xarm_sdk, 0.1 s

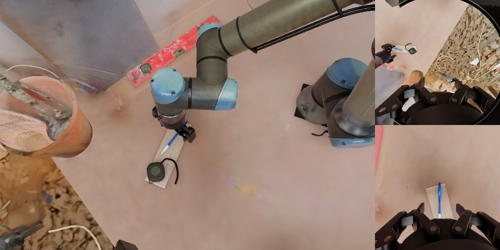R 430 -8 58, 0 0 -100, -97 26 0, 87. L 375 374 419, 47 2 -88, -2 100 2, 87. Camera 277 245 877, 14 -33 -93, -93 -37 -1
right.set_servo_cartesian([429.7, -8.0, 57.8, 179.8, 0.0, -105.2])
right.set_gripper_position(847)
left.set_servo_cartesian([374.7, 374.3, 418.5, 178.9, 28.2, -179.3])
left.set_gripper_position(848)

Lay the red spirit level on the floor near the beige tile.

right.set_servo_cartesian([437.5, -28.5, 96.2, 180.2, 0.1, -107.1])
right.set_gripper_position(845)
